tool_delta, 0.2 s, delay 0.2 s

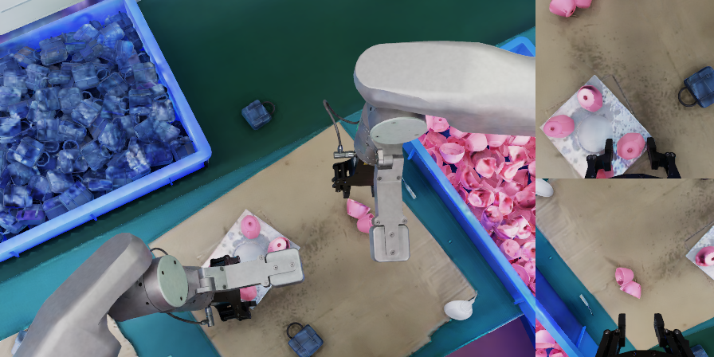R 132 896 291, -1 100 -8, -100 -1 -6, 34. L -36 983 164, 41 90 15, 20 8 -98, 42. Camera 1011, 0 95 32, 100 0 0

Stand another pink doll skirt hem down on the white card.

R508505505510495499499 L502502498499500500503
